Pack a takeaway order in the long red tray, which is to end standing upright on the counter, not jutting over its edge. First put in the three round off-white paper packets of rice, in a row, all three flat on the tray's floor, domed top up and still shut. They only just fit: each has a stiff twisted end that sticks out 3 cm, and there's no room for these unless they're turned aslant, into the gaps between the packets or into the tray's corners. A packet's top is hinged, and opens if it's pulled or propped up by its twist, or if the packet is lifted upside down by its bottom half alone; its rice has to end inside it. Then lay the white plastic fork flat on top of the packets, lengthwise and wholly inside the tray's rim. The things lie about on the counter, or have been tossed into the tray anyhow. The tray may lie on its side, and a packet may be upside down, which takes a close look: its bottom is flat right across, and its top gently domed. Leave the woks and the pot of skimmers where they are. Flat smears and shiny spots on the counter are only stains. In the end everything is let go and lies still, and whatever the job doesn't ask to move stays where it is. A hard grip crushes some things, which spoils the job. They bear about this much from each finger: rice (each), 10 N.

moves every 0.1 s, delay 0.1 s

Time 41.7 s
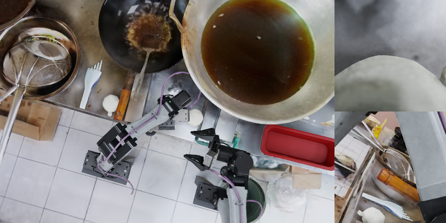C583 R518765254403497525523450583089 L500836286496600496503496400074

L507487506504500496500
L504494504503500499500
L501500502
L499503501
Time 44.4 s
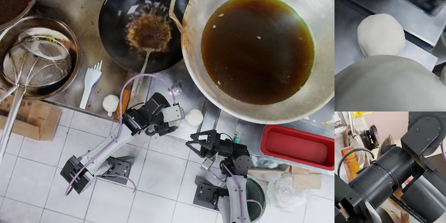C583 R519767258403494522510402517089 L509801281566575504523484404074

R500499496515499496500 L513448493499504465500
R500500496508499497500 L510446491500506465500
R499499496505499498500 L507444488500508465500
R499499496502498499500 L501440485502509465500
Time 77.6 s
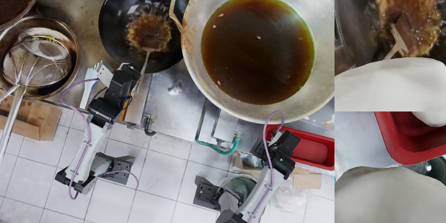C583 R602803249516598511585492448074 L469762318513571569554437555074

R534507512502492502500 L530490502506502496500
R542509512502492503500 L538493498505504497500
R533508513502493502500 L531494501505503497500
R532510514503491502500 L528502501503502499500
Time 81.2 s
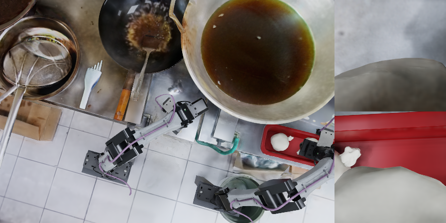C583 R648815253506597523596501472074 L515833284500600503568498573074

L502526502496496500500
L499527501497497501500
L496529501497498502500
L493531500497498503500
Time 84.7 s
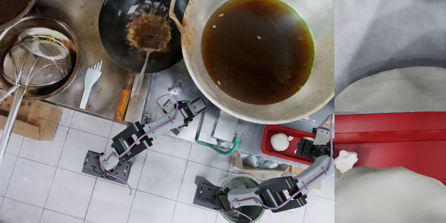C583 R648824254507597521596499473074 L516845285500600499565501576089

R498531500
R499526501
R498527500
R496530499
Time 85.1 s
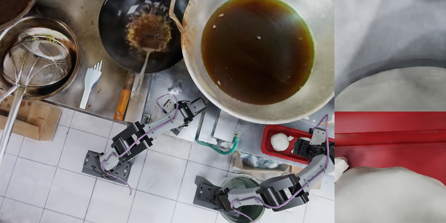C583 R649830254507597521596499472074 L516845285500600499565501576089

R495531499498500503500
R495528499
R495524499
R493521499
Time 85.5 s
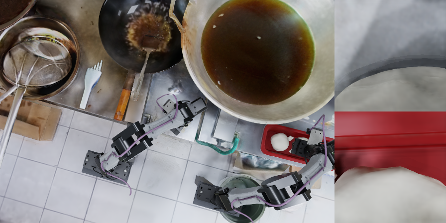C583 R648836254506598521596500472074 L516845285500600499565501576089

R491520499
R490519499
R490519498499501503500
R490519498499501503500
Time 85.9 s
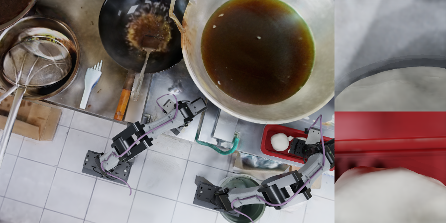C583 R648838255507598521596499473074 L516845285500600499565501576089

R491518498499501503500
R491516498499501503500
R492513498499501503500
R492512498498501503514
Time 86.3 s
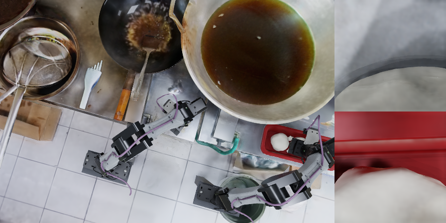C583 R648840255507597521596499473074 L516845285500600499565501576089

R491512498498501503506
R491512497498501503500
R491511496498501504500
R494508496498500503500
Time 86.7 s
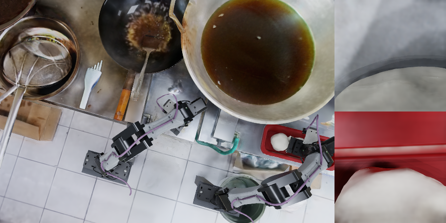C583 R647842255507597521596499472080 L516845285500600499565501576089

R496505497
R496503498
R496502498
R497501498
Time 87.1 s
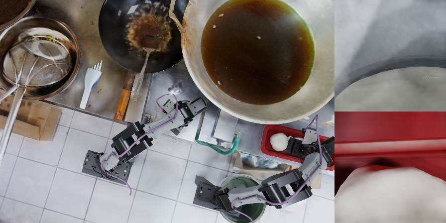C583 R646843255506598520596500472080 L516845285500600499565501576089

R497501498
R498501499
R498501499
R498500499
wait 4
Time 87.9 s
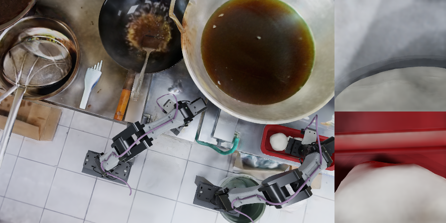C583 R646843254505598519596500472080 L516845285500600499565501576089

R500493500 L500485500
R500486500 L501470500
R501486501 L501468500
R503480502 L503456502502502496500
R506474503502500497500 L502448502504504494500
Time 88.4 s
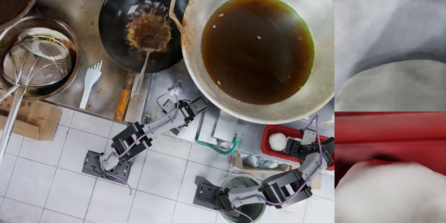C583 R644843253502598518596503472080 L515841284497600498565504576089

R507473504502500496500 L503448503504504493500
R508470505503500496500 L504444506507508489500
R509467505503500495500 L502444506509511486500
R509466506504500494500 L500448505509512486500
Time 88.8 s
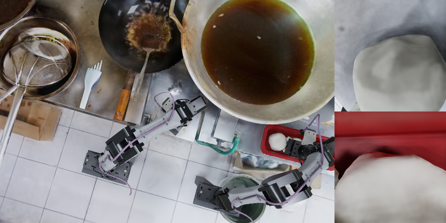C583 R643840253500599516596505472080 L515828285504600502569496572089

R510454506504500494500 L498443505511514484495
R510443506504500493500 L499440505512516483495
R504432504502498490500 L497437506514518482495
R494429501500495488500 L498434507517520481495
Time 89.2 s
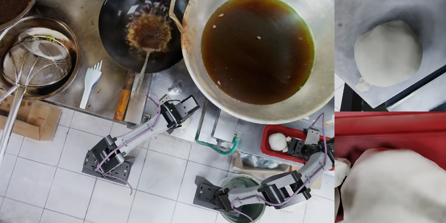C583 R644833253500599517596505472080 L513815285516598509575482564084

R474433495494490487510 L496436508518520482495
R461438493490485485510 L496438509520520482495
R457450490490484486506 L497445510519518485495
R458461487490485488500 L499450510519517486495
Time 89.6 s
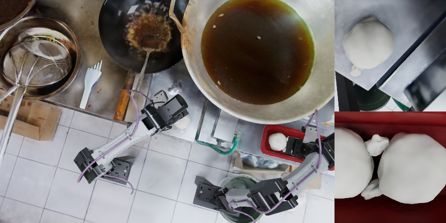C583 R633814254509599512599493485089 L508796287534592520580461545076

R464469486491487490500 L500454510518515487495
R479478489493491491500 L503464508515512489495
R477478491495490492500 L502463509516511489495
R474477491496489491500 L500461510517511489495
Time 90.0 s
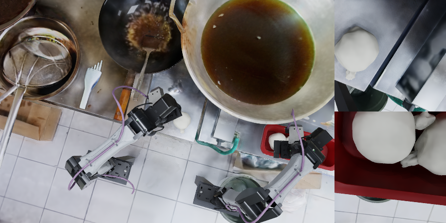C583 R622809251512599505599488498089 L505788288541587525582452531069

R466475491496486491500 L498456512519511488495
R475477493498489492500 L500460510517509489495
R475478493498489492500 L499459510518510490495
R472482493498488493500 L497460511520510491495
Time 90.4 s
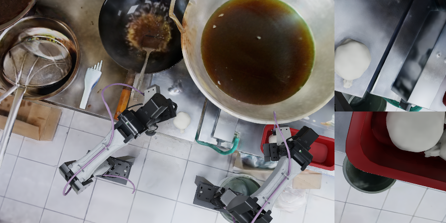C583 R611804249515599503598485511089 L502781290547582531582446520062

R463482494497485493500 L493456514522510491495
R460480496499483494500 L490453515525511491495
R461480497500483494500 L487451516526511491495
R465484497500485495500 L488455516526511493495
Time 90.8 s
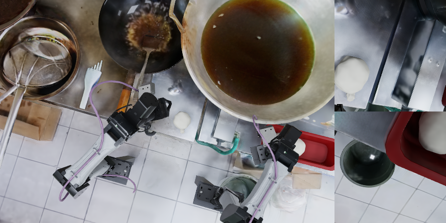C583 R597800249517599503594483529089 L496773293552576540581442506055

R465487501501485496500 L486458517526511495495
R465488505502485497500 L484460518527510497500
R467489507502486497500 L483463517527510497500
R466489510503487498500 L478467517527509500500
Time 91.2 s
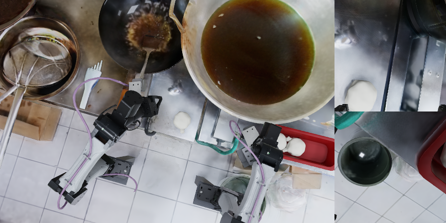C583 R583799250516599504586484549089 L488768298553569549582443492051

R465489512504487498500 L474470518527508502500
R465488515505487499500 L472472520527508503500
R465488518506488499500 L470478519525507505500
R465489520506490500500 L470483518524507506500
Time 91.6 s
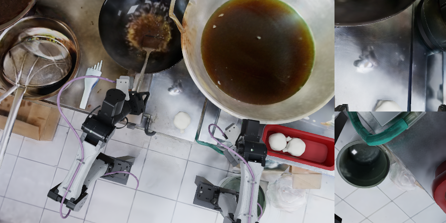C583 R570798253514599505576486564089 L476767303549565557585451483051

R464491522505490501500 L470486517523506508500
R474492519505494501500 L480483514521506506500
R473493520505494501500 L480485514519506506500
R470494521505494501500 L477488514518506507500
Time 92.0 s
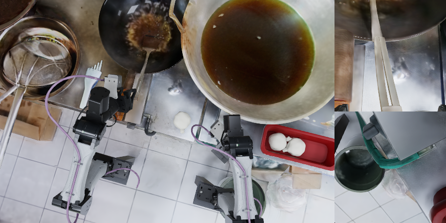C583 R560798257513599506567487573089 L465771306544565562589460479051

R463495524505492502500 L470494515518504508500
R471495521505495502500 L479490512517505506500
R472496523506496503500 L481491511516506507500
R469497526506496503500 L479492512516506507500
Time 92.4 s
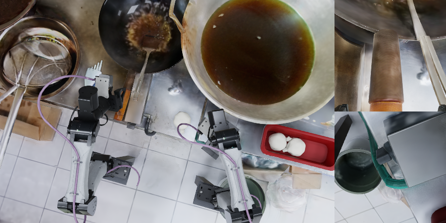C583 R551800261513599504560489579089 L455777308538567564592468479051

R462499530506495503500 L473498513516505509500
R468498527507496503500 L480495511515505507500
R469500526506498504500 L481495510515506507500
R469502527506499504500 L479496510515506508500
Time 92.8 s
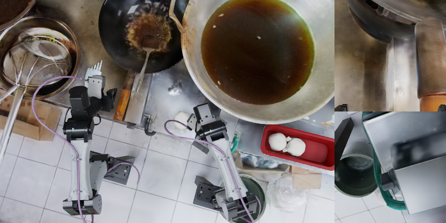C583 R541803266512599503554491584089 L445784309533569565594475479051

R463505531505498505500 L473502510514505509500
R469504527505499505500 L481497510514505508500
R470505527505501506500 L482498510513506508500
R470507528505502506500 L480501509513506508500
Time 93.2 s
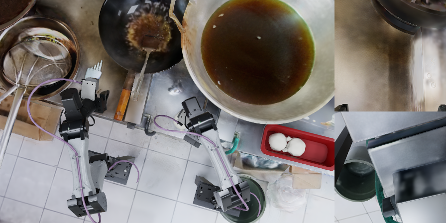C583 R533807271511599501551494586089 L437791308528571565596480480051

R465511532504502506500 L473508508512505509500
R470509527504502506500 L480504509512506508500
R471510528504503507500 L481504508512507508500
R472510529504504508500 L480505508512507508500
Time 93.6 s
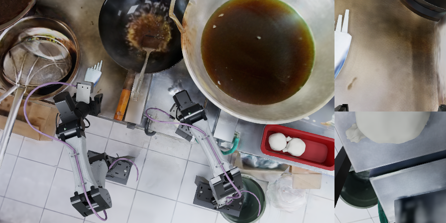C583 R525813277508600497552498585089 L429800306525573564597485479051

R468514534503505509500 L475511505511506508500
R472512529503504508500 L481506507510506508500
R479504520504503507500 L482506506511506508500
R486495513505502505500 L480507505512506509500
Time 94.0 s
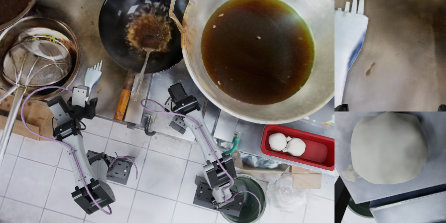C583 R519820283504600494555503583089 L422809304522574563597489479051

R490490511506501505500 L476513501511505509500
R491490511506501504500 L480508504510506508500
R492491510506501504500 L483504506511506508500
R492491510506501503500 L485500507511506508500
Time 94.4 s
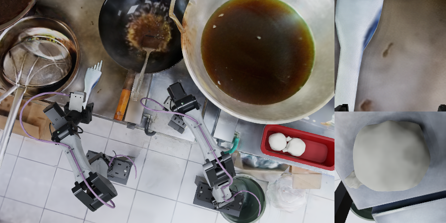C583 R518820284503600495556503583089 L415817300520576562597491479051

R493492509505501503500 L486500506511505508500
R495493507504500502500 L487498506510505507500
R498495504503500502500 L489496508510505507500
R499497501 L490494509510505506500
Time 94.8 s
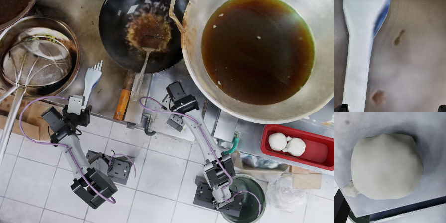C583 R516818286501600498556501583089 L412822297518576562598494479051

R500497500 L492493509510504506500
R501497499 L491493509510504506500
R501497498 L492493509510504506500
R501498498 L491493509509503505500
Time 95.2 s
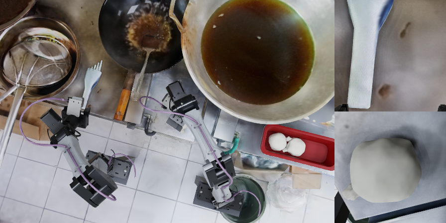C583 R516818287500600499556501583089 L410824296517576563597496478051

R501498498 L492492510509503505500
R501499498 L494489511509503504500
R501501498 L495488512509504504500
R501502499 L496487512509503504500
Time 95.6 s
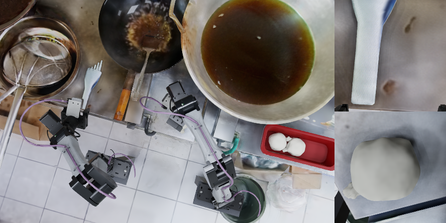C583 R516817287500600500556500583089 L409825296517576563597497478051

R501502499 L496487512509503504500
L496486512509503504500
L496488510508503504500
L497490508506502503500
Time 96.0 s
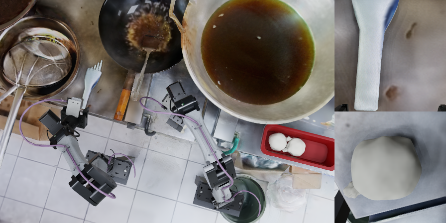C583 R516817286500600500556500583089 L409824297517573566597499476051

L497492505504501502500
L498495503
L499497501
L499498501
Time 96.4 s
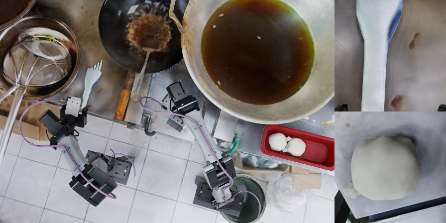C583 R516817286500600500556500583089 L409823298517571568597501474051

L499498500
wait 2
R502510496500508500500 L497512508
R504520493500515500500 L495525515
R504531492500517500500 L494538521
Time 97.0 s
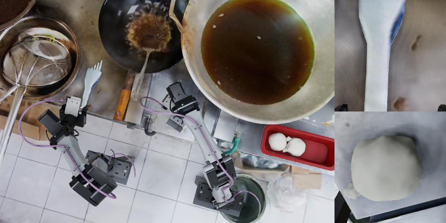C583 R517820285500600498558501581089 L408823300516571569597502475051

R502535498502517501500 L495545521
R499535505504512501500 L494541519
R497531509505508502500 L492532518501497503500
R496526511505504502500 L493524515501497504500
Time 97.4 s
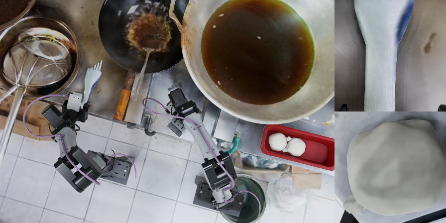C583 R519832281501600496569502573089 L406836306519571568596499473051

R496524510504503501500 L496520510500497503500
R497523508502502501500 L498518506499498502500
R498523506 L501518502498498501500
R499523504 L502518499497498500500
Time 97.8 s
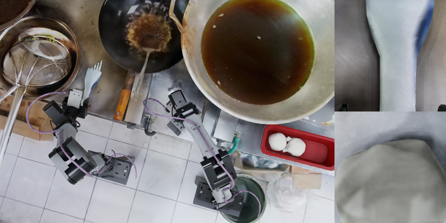C583 R518836283499600500570500572089 L405839310517570570597503474051

R500521502 L503516498497498500500
R501519502 L504517497497498500500
R501518501 L505518497496498499500
R501519500 L505520497496498499500
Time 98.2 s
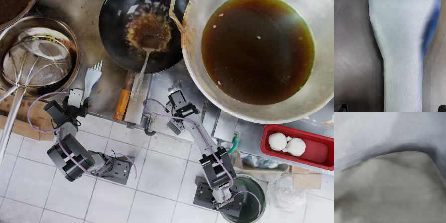C583 R517839284499600501570500572089 L405841311516569571597504474051

R501520500 L504520498496498499500
R501518500 L504518497496498500500
R501515500 L504515496496499500500
R501513499 L504513495496499500500
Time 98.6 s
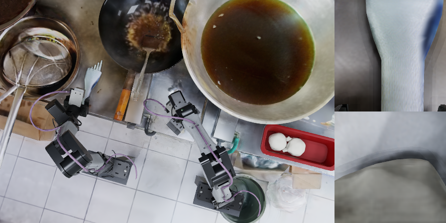C583 R517841284499600501570500572089 L405843312516569570597504475051

R501512499 L504512494496499499492
R502512499 L504512494496499499492
R502510498 L504512494496499499484
R501506499 L504511494496499499484
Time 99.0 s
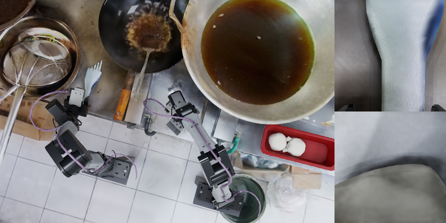C583 R517844283500600499570501571089 L405844312516570570597503475038

L503507496497499499484
L501505497498499500484
L501506496497499500488
L502506495497499499495
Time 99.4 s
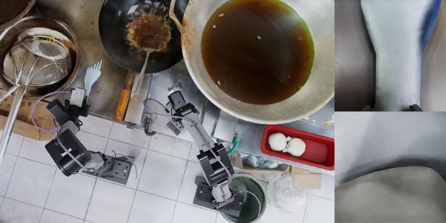C583 R518845283500600499570501571089 L405844312515570570597504475015

L503506495497499498500
L503506495497499498500
L503505495497500498500
L503505495497500498500
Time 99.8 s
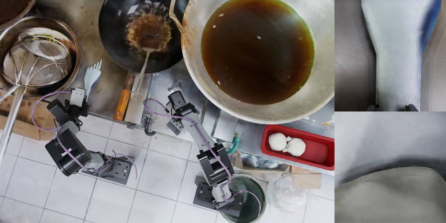C583 R518845283500600499570501571089 L405844312515570570597504475014

L503505495497500498500
L502504496
L502504496
L502504496
L502504496
L502504497
L502504496
L502504496
L502504496
L502504496
L502504496
L502504496
L502502496498500499532
L502500496498500499532
L502500496498500499517
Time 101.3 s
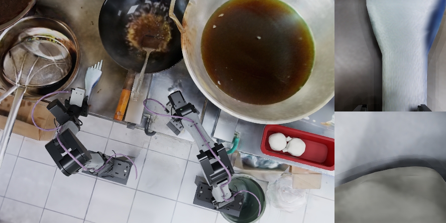C583 R518845283500600499570501571089 L405844312515570570597504476045

L503500496
L503503496
L502506496
L502509496
L502510496
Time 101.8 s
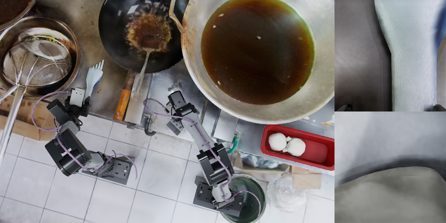C583 R518845283500600499570501571089 L405844312515569571597503476045

L502509496
L501510494497499500500
L501509493496499501492
L501510493496499500492
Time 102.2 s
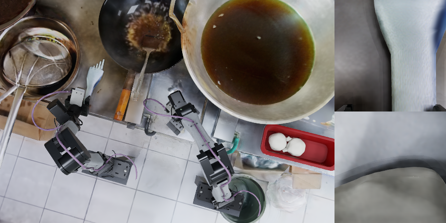C583 R517845283500600499570501571089 L406844313517568572597503475044

L500509493496499501484
L498509493495499502484
L496509493495498503484
L493509494495497504489
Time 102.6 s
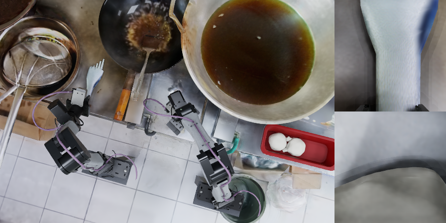C583 R517845283500600499570501571089 L408844313520567571596500473022

L492509494495497504492
L494509493495497503500
L495510493495498503500
L496509493495498502500
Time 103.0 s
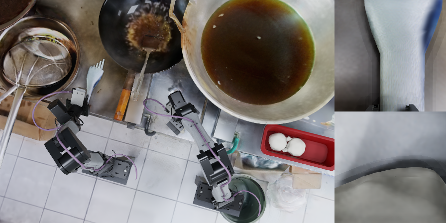C583 R517845283500600499570501571089 L407844313518567572596502474015

L496509493495498502500
L496509493495498502500
L496509492495498502500
L496509492495498502500
L496509493495498502500
L496509493495498502500
L496509493495498502500
L496509493495498502500
L496509493495498502500
L496509493495498502500
L496509493495498502500
L496509493495498502500
L496509493495498502500
L496509493495498502500
L498504496497499501500
L500498500500500500500
L500494500
L499489500
L502485498497499501540
L504481496495498503540
L503481500498498504523
L497479508503499504500
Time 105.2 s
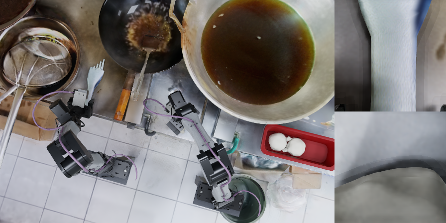C583 R517845283500600499570501571089 L410845308519575563597497475054

L492479513507499504500
L491479515509500504500
L490476518511500505500
L490475519512501505500
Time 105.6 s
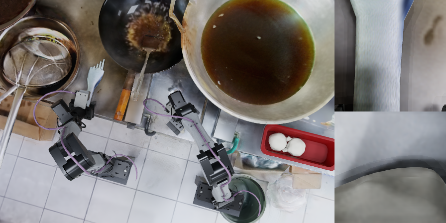C583 R517845283500600499570501571089 L411846307519577561597495477055

L490476519511501505500
L491480517510501504500
L495486513507501503500
L498492507505501501500
